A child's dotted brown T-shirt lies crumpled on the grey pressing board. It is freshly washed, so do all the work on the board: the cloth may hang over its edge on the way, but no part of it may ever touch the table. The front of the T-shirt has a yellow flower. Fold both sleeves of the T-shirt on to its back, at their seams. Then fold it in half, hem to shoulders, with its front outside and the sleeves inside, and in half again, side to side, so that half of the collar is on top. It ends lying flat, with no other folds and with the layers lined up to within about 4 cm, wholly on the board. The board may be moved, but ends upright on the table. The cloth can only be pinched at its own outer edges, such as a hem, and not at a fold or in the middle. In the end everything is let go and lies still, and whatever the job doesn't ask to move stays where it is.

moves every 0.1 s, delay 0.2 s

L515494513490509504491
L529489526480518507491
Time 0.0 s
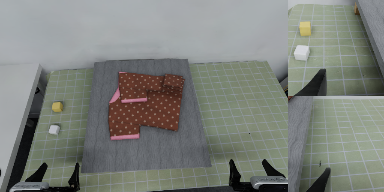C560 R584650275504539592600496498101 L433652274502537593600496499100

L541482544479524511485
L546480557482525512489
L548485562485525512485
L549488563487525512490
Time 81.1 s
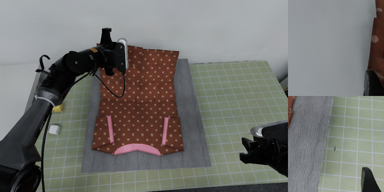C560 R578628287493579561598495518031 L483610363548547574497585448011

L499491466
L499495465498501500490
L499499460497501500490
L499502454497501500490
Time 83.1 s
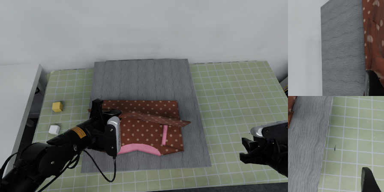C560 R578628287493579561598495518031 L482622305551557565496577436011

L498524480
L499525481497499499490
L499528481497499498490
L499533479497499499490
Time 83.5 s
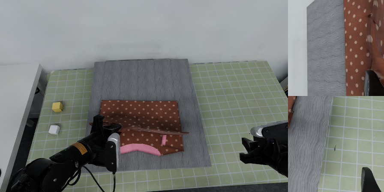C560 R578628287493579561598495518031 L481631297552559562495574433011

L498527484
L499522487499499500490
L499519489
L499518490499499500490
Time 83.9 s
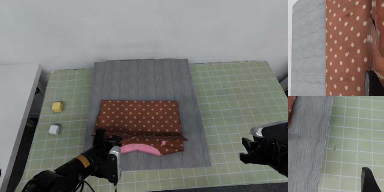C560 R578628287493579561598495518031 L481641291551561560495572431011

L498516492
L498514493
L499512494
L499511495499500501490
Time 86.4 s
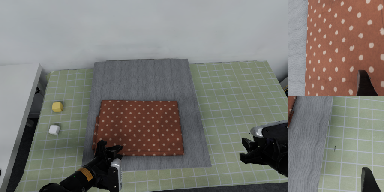C560 R578628287493579561598495518031 L481650285552561560497571430028

L526477516489491484500
L532483521485489484500
L538492524479487483500
L540497525476485483500
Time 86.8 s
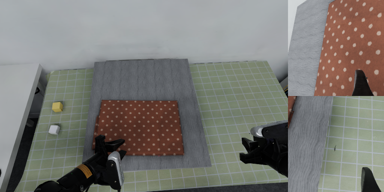C560 R578628287493579561598495518031 L485641288556556562513568427031

L542498526473483481500
L542499526471481481500
L542500525470480482500
L541500525469479483500
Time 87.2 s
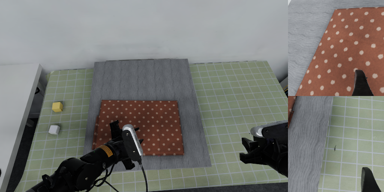C560 R578628287493579561598495518031 L500641298557561555541536417031

L539500525470479486500
L539500524471479489500
L539500524476478494500
L538500525480477498500
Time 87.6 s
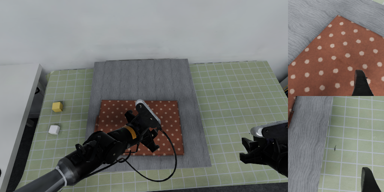C560 R578628287493579561598495518031 L512642306556567548562504422031

L536501526486473502500
L534501527491469504500
L529505526498464505500
L525508525504461505500
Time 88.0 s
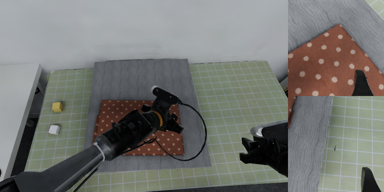C560 R578628287493579561598495518031 L526643315545576547581487443031

L518515521509460505505
L513520518513459505505
L504513512510472503500
L497504507506484502500
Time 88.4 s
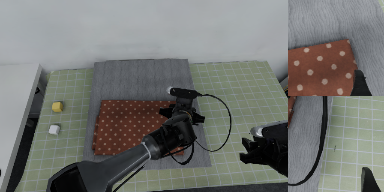C560 R578628287493579561598495518031 L536648322518575563598494480035

L495495504503494501500
L495491505502497501500
L495492505
L494493504
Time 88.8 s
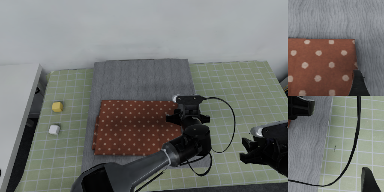C560 R578628287493579561598495518031 L538652323506572569600496496036

L496495503
L497497502
L499498502
hold
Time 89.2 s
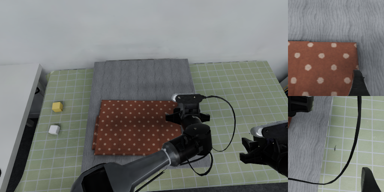C560 R578628287493579561598495518031 L537651323504571570600496498036

hold
hold
hold
hold
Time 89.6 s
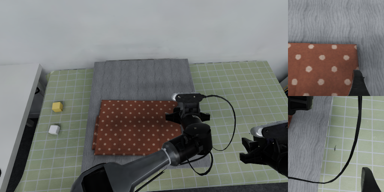C560 R578628287493579561598495518031 L537650324504571570600496498036

hold
L500511507
L499519513
L499523516
L501522513
L503520508
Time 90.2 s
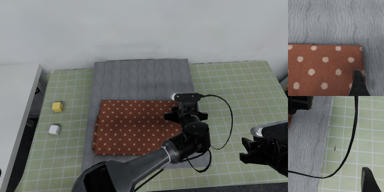C560 R578628287493579561598495518031 L536654326502571570600498499036

L504517504
L503514502
L503513501
L502512500
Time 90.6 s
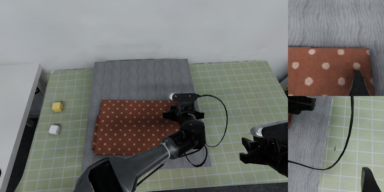C560 R578628287493579561598495518031 L535659329502571570600499498036

L502512499
L502512499
L502512499
L502511499
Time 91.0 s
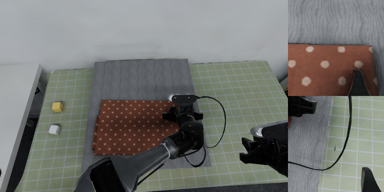C560 R578628287493579561598495518031 L535662329502571571600499498036

L502510498
L501509498
L501508498
L501509498
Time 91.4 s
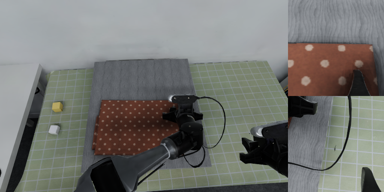C560 R578628287493579561598495518031 L536663330503570571600498498036

L501509498
L501508498
L501507497
L501507497
L501506497
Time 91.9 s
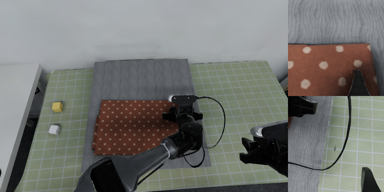C560 R578628287493579561598495518031 L536663330503570572600498498036

L501507497
L501507497499500500464
L501507497499500500464
L502506497499500499478
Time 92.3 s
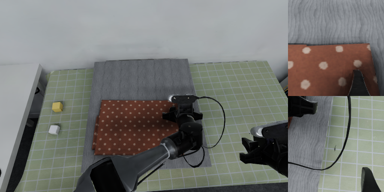C560 R578628287493579561598495518031 L535663330503570572600498498029

L500506497498500500489
L500506497498500501489
L500506497499500501489
L500506497
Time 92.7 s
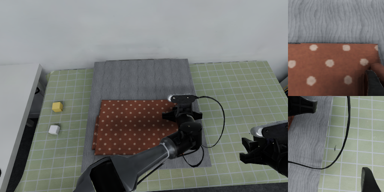C560 R578628287493579561598495518031 L536663331504569572600496498012

L500506497
L500506497
L500506497
L500506497
L500506497
L500506497
L500506497
L498497497496500493490
L495488497494500486490
L494480497492499479490
L493474497491498476490
L492467499492498475490
L492460501493498475490
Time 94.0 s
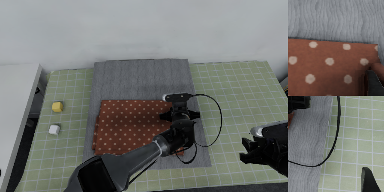C560 R578628287493579561598495518031 L534662329514573567599483499012

L490454502494498475490
L488452502494497475490
L484450502494496476490
L482449502494496477490
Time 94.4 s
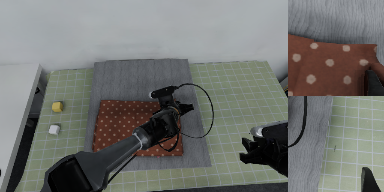C560 R578628287493579561598495518031 L530653329532574559589455508012

L476447501493495479490
L472446501492495480490
L462446501491495482490
L452447501490495484490
